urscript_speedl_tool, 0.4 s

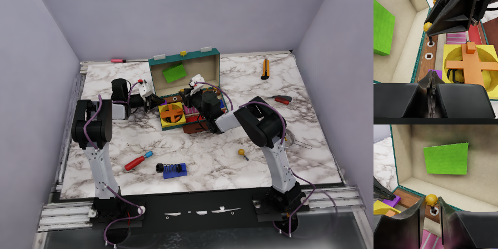R -27 805 609, -62 3 79, 79 0 62, 22. L -125 830 579, 94 15 30, 30 8 -95, 0. Camera 890, -1 88 48, 100 2 0

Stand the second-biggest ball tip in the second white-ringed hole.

speedl(in_tool([-0.021, 0.000, -0.001, 0.00, 0.00, 0.00]), a=5) # right
rq_move(255) # right
speedl(in_tool([0.000, 0.001, 0.000, 0.00, 0.00, 0.00]), a=5) # left
rq_move(255) # left
